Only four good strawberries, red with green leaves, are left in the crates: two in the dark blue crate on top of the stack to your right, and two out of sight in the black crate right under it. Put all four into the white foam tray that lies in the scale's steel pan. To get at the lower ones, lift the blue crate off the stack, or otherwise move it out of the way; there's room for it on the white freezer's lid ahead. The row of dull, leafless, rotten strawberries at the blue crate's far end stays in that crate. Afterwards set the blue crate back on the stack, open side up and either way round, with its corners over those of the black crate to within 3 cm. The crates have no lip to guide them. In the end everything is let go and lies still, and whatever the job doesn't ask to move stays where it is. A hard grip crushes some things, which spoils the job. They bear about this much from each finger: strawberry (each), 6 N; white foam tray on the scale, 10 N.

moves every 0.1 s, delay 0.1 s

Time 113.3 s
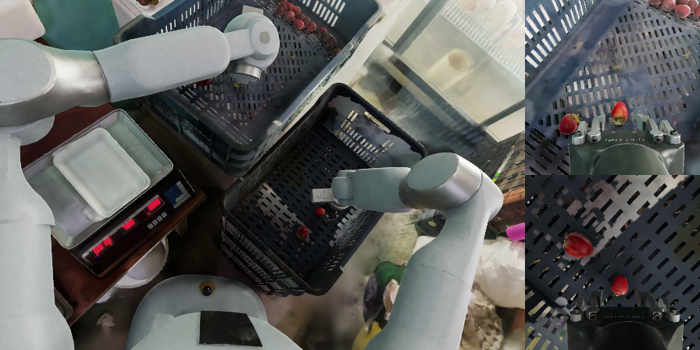C569 R607775309513599501495499600049e606616284 L519687378503590543600501491049e438602301

R507522501500503500495 L501521503500500500495
R506522501500503500495 L502520504500501500495
R504517501500503499495 L501514505500501500495
R503513501500503499495 L501510504500500500495
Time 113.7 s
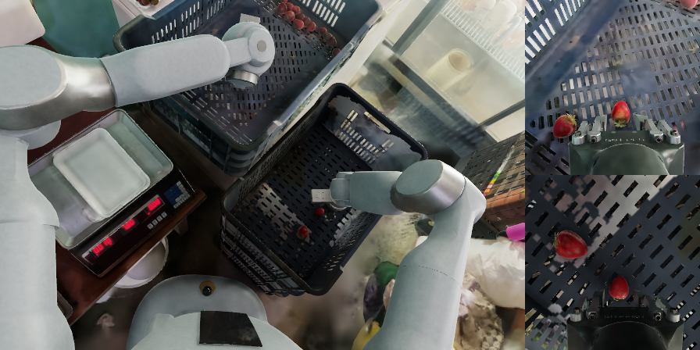C569 R608783309513599501500499600042e605623283 L519694380503590543600501490042e439605302

R502507501500502500495 L502505502500500500495
R503503500500500500495e496501502 L502503500500500500495
R502500500501500500495e496499503 L501501500500500500495
R503500500500500499495 L502501499500500500495
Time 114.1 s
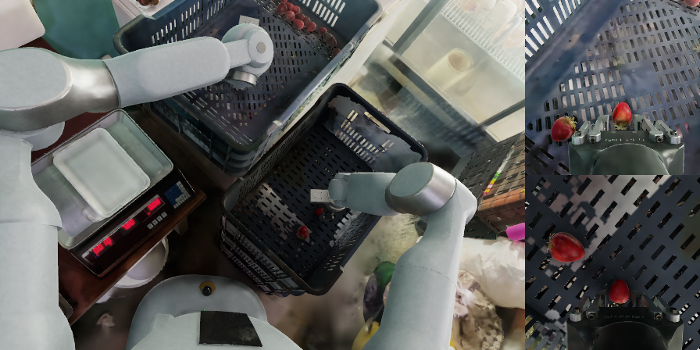C569 R609785309513599501501499600036e604625283 L519696381503590543600501491036e440606302

R502500499500500499495 L502500499500500500495
R502500500500500500495 L502500499500501500495
R501500499500500500495 L500500500500500500495
L500500500500500500495
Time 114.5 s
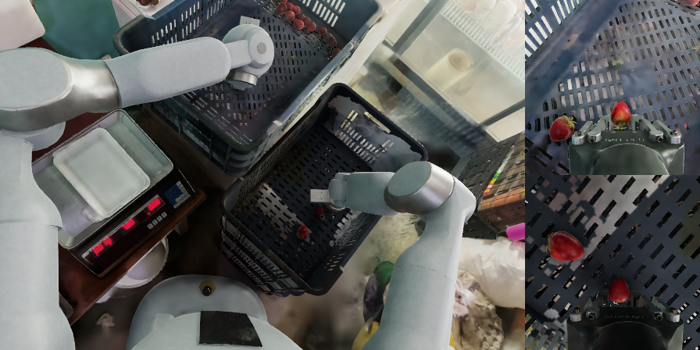C569 R608785309513599501501499600031e603625284 L520696381503590543600501490030e440606302

hold
hold
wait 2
R498492499 L499489497
R495484499501501501500 L498478495
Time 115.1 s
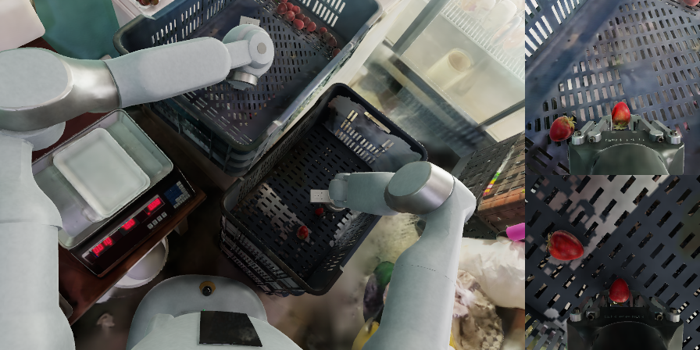C569 R609784309513599501501499600030e604622284 L519695380503590543600501491028e438605302

R485472501503503503500 L491460491502500500500
R476464499504505504500 L485449486502501501500
R467463499504505505500 L479446484504502502500
R464464498504505505500 L476449482505502502500
